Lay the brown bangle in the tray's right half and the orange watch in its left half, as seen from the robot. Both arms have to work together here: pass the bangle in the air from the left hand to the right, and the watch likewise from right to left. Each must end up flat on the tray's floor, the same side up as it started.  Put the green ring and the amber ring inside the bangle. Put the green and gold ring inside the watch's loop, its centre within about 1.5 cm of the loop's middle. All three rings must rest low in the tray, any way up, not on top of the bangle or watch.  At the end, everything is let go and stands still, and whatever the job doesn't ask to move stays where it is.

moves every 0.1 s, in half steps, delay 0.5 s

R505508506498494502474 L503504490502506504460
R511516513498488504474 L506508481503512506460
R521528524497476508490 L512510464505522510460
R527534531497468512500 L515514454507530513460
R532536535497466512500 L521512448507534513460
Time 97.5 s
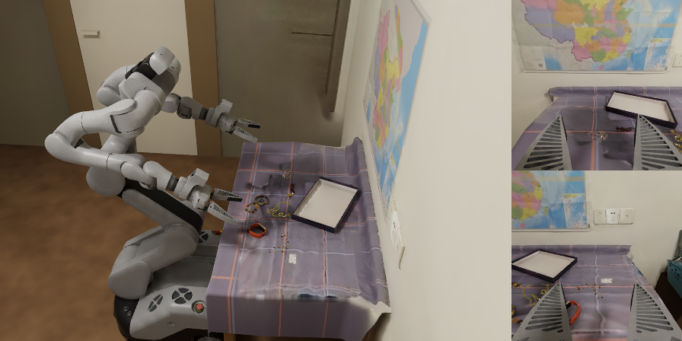C535 R488774576591539489488500401119e331714613 L506763703593534488489497401119e342714724

R534538537495466513500 L522510445507536513483
R534538537495464513500 L522508443509536513500
R536536534495464513500 L524508445509534513500
R536538532495464513500 L525508447509534513500
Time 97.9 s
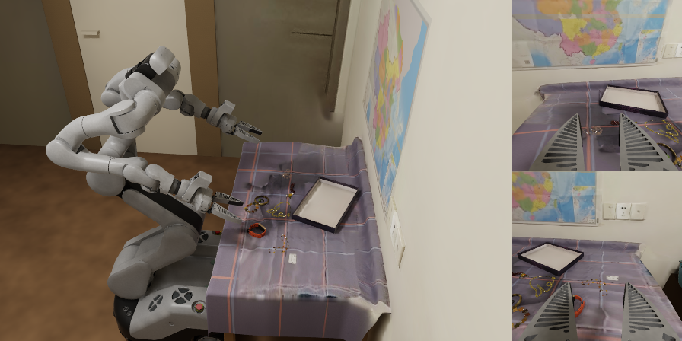C535 R490778579590544499499498400091e333721607 L507767699589541479478499403053e347718729

R535538530495464513500 L525512451509534513500e651530580
R537536528493464513500 L529514449514534515500e673518574
R537534528493464511500 L531520448518532516500
R529538525495472509500 L534514444518524514500
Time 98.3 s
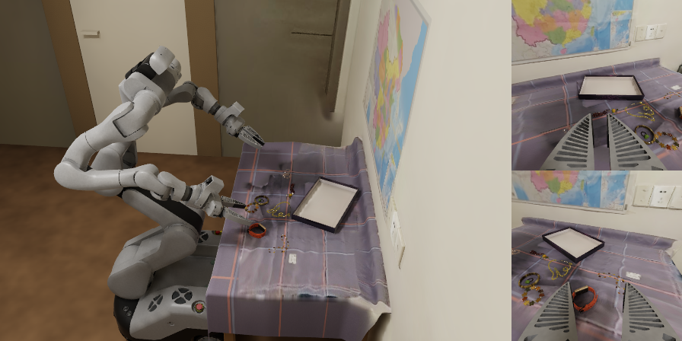C535 R495787587583553519524497403092e343736589 L510771688576552461454500411024e365732742

R522542514497480506500 L542516455522514514500
R515536510498486504500 L534520458522512516500e692398548
R513528505498492502500 L540524458526510519500e719398519
R506526501 L552522456530506519500e732400485
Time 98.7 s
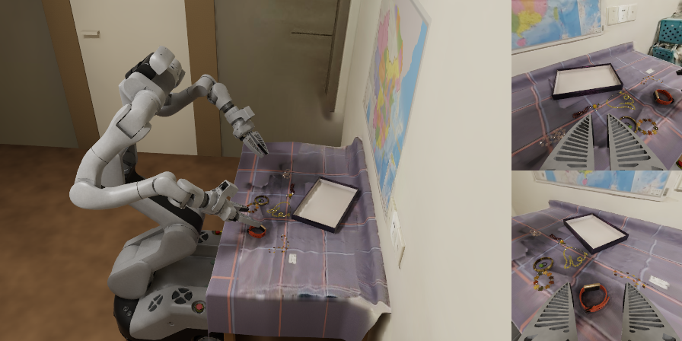C535 R501796594569562537548499412092e359746570 L512776674556564447433497425024e395739757

R504526498 L564514461532504515500e723402460
R504516498 L573502468529500511500e695408445
R504506498 L573492472525498505500e658420439
L569482473518498502500e617434443
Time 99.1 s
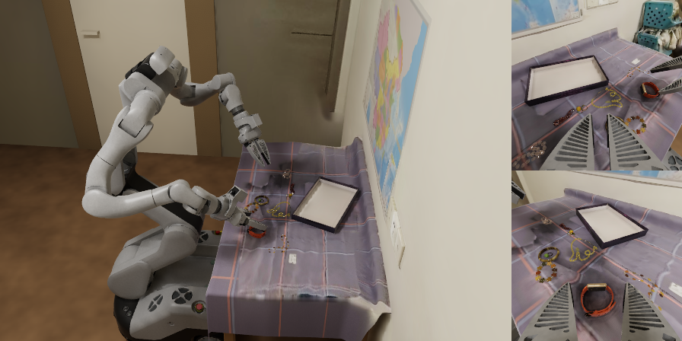C535 R504804597561565545559500419092e370748561 L512781662542573446425495434024e426729765

L557472470510498499500
L535482472506498499500
L520490480
L514494484502500502500e527464487
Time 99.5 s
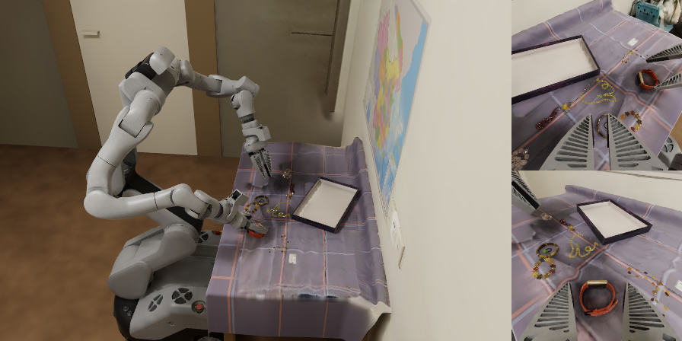C535 R504808598560566546560500420092e370748561 L514790653528586457422494437024e458717760

L506502485e529458487
L523488490502498500500
L517492492
L511496487502500502500
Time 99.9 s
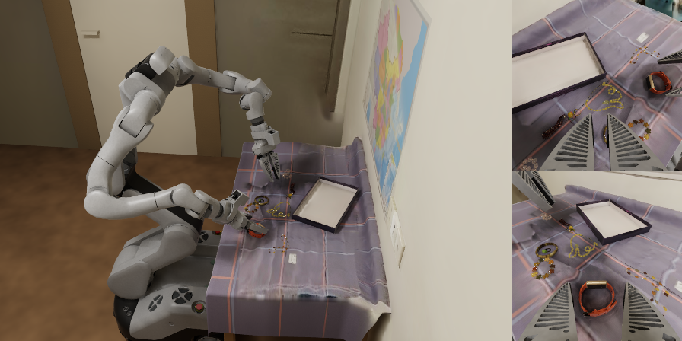C535 R505808597560566545560500420092e371748561 L522789648527590465423498437024e475709751

L505502487e522464484
L505500489502500502500e521456488
L519484494
L512490497
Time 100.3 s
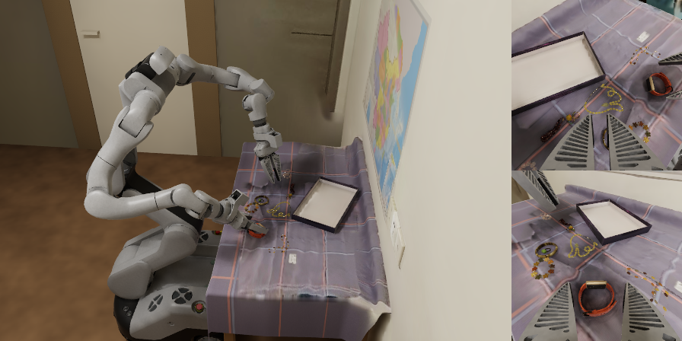C535 R505808597560566545560500420092e371748560 L523789646525591467423498437024e479703748

L502498498
hold
hold
R500510502
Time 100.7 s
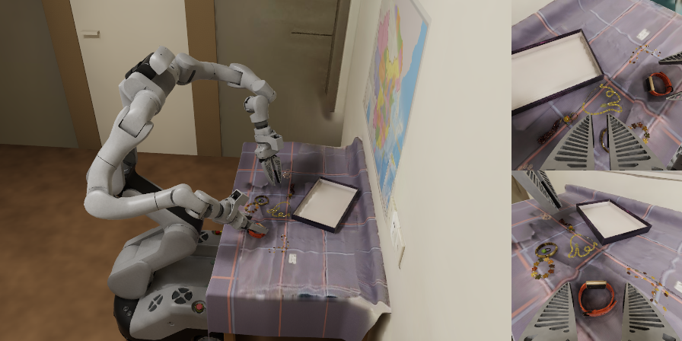C535 R505808597560566545560500420092e371748560 L523790644523592469422498437024e482699745

R502520504500498500500
R504522502
R504516502
R502508502
R500506500
R500510500
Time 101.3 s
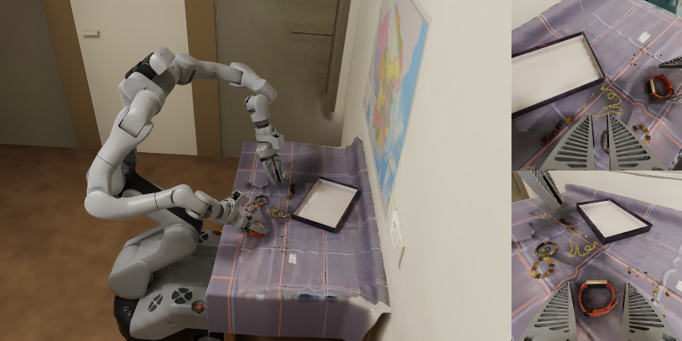C535 R505810598560566545560500420092e371748561 L524789644523592468423498437024e483698745

R500512500
R500510500
R500510500
R500508500
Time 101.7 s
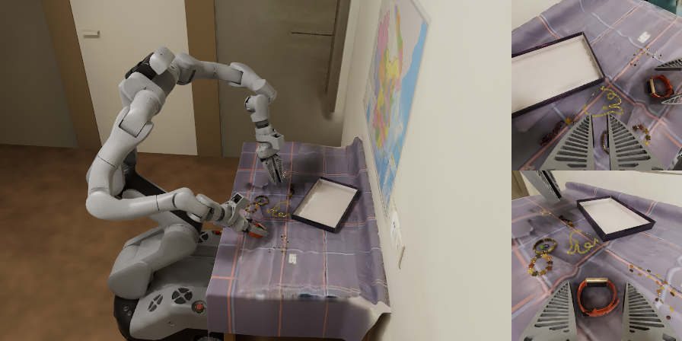C535 R505813598560566546561500421092e371749561 L524789644523592468423498437024e483698745

R500502500500498500470
R500500502500498500470
R500500502500500500488
R500500502500500500493
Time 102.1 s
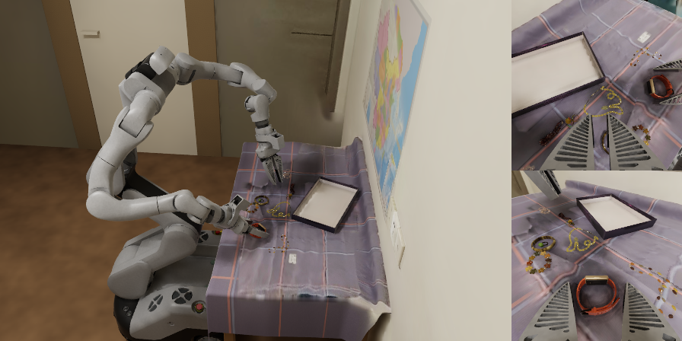C535 R505815598560566546561499421092e371749561 L524789644523592468423498437024e483698745

R498500500500500500492
R498500500500500500492
hold
hold
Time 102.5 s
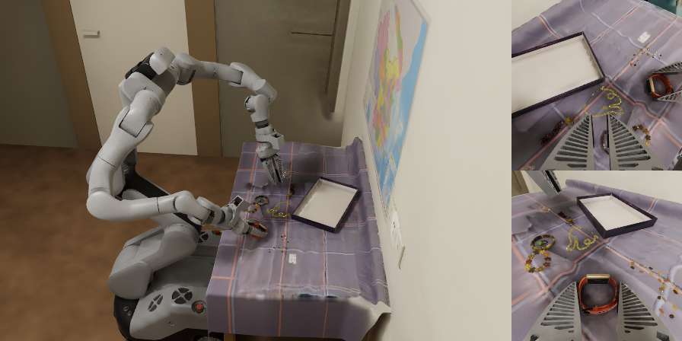C535 R505816598560566546562499421070e371749561 L524789644523592468423498437024e483698745

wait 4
R502480500
R502460502
R510448517 Le506472501
R520444534 Le506464501
R521458526 L516486500
R528476537 L506502495
R536488555 L505510489
R544482558 L509512487e516464482
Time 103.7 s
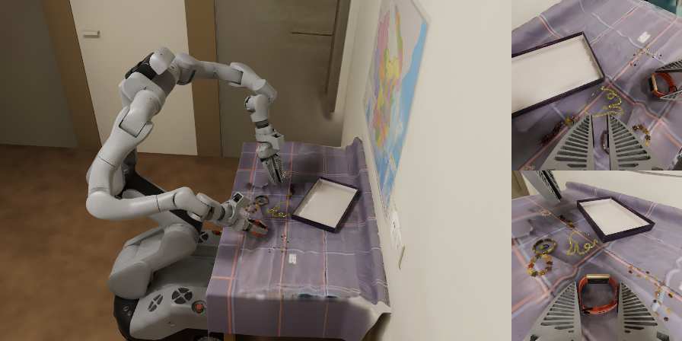C535 R506811599560566546561499421070e372749561 L523790644522592469423497437024e483697745

R548482555 L510514483e522458476
R550484557 L533496474
R552484555 L527506473
R535486528 L512508485
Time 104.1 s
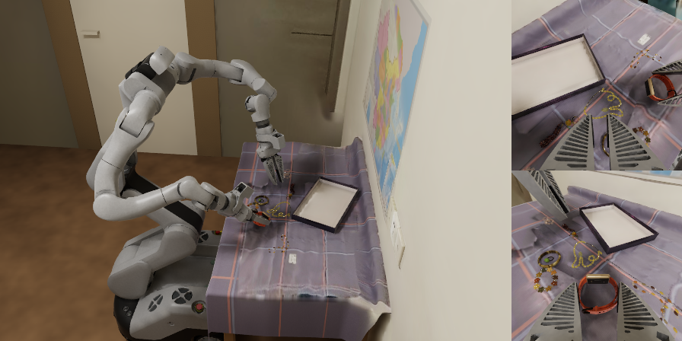C535 R509805606559566546562499421070e378751561 L525789643524592468423498436024e484694744

R531488523 L505508491e511472487
R527494531 L506508495e509468487
R530492533 L517496494
R527492525 L514500497
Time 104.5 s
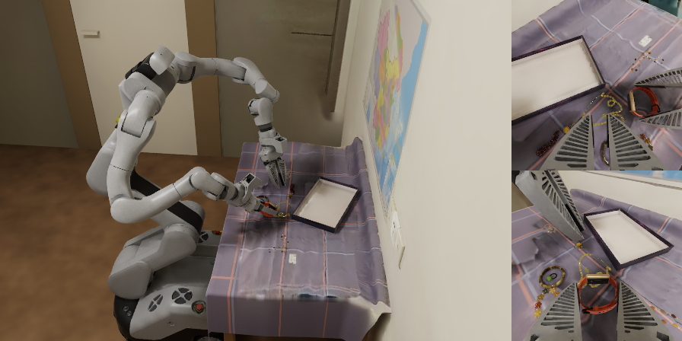C535 R517804619559566546562500422070e389756564 L528791639523592468423498437024e487690740

R522492520 L508504497
R515494512 L504506500
R513496511 L502506502
R511498511 L502504504e504476496
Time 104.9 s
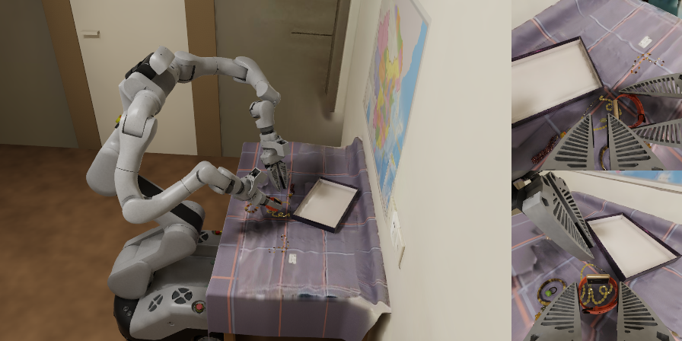C535 R522802625559566546562499422070e396759568 L529792636523592468422498437024e489688737

R511498511e516500496 L502504504e504472498
R511498509e515498494 L508496503
R507500509 L502500504
R505500510 L498504502
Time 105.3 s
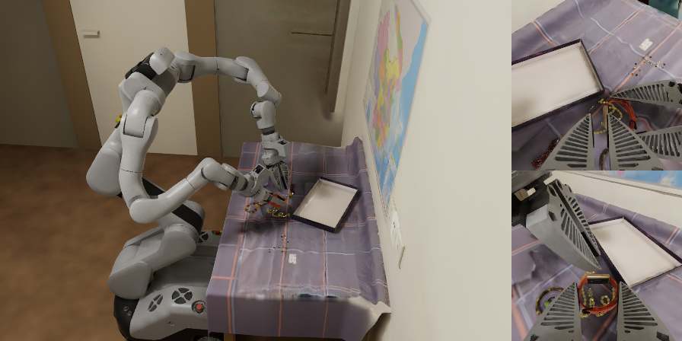C535 R525801629560566546562499421070e401760570 L530792635523592468423498437024e490688736

R505500510
R503498508
R501498506
R501498506
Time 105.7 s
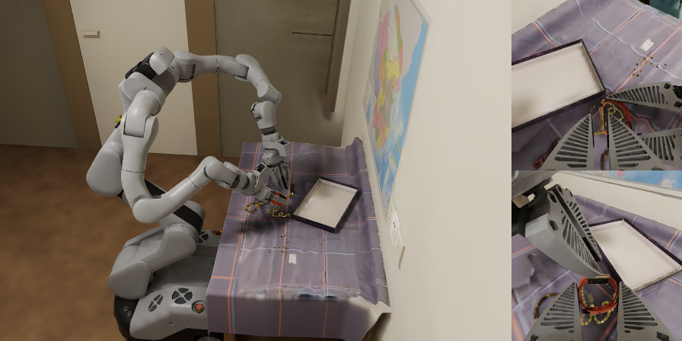C535 R527801631560565546561499421070e403760571 L530792635524592468423498437024e490686736

R501498506
R500498504
hold
hold
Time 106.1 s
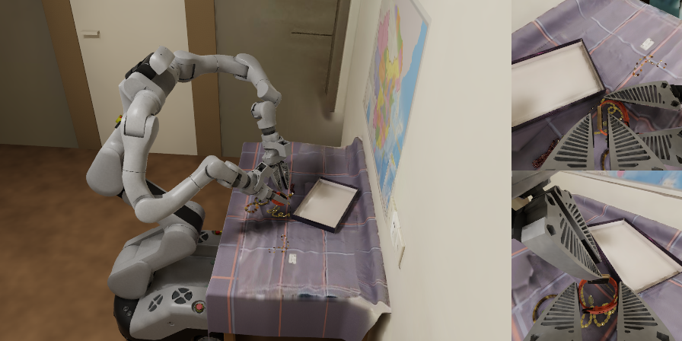C535 R528801632560566545561499421070e404760571 L530793635523592468423498437024e490685736

hold
hold
L502512496
L503520494
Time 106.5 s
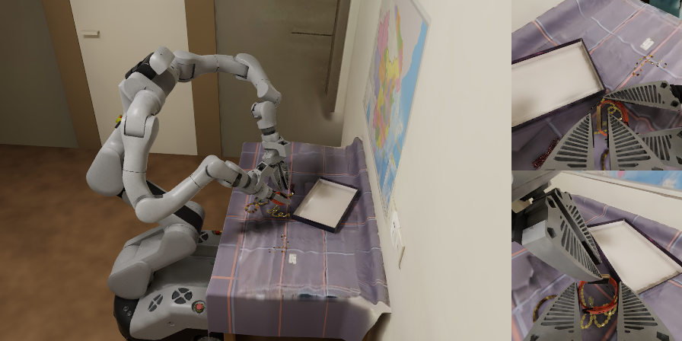C535 R528801632560566546561499421070e405760571 L530793635523592468423498437024e490685735

L501524494
L501520494
L500518498
L498516500
L498516500
L498514500
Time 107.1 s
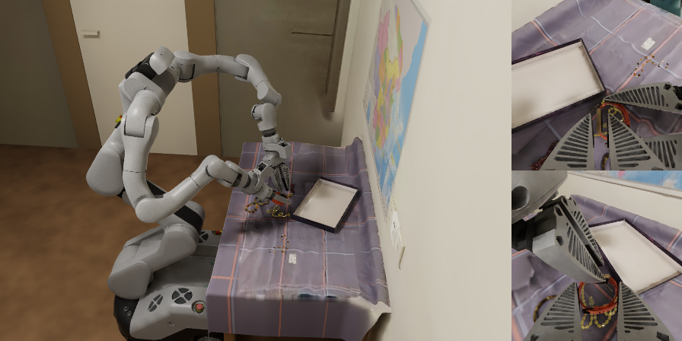C535 R528801632560566546562499421070e405760571 L531795634524592468423498437024e490686735

L498514500
L498512500
L498508502500500500482
L498506502500500500482
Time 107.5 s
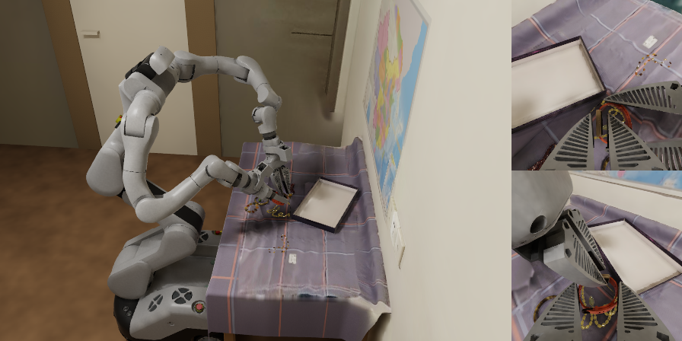C535 R528801632560566546562499421070e405760571 L531798634524592468423498437024e491687734

L496504500e502494496
L496502500e502494496
R502496502
hold
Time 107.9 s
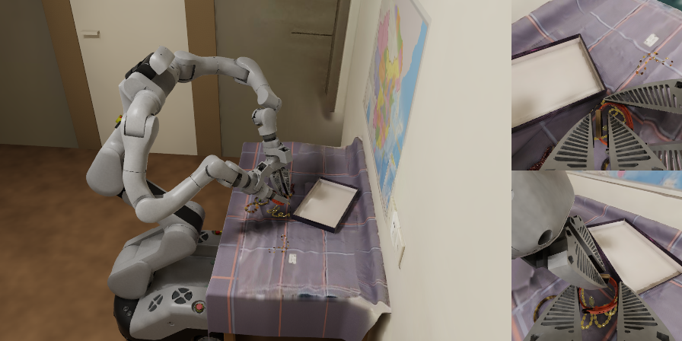C535 R528801632560566546562499421070e405760571 L531799634524592468423498437017e491688733

hold
hold
hold
hold
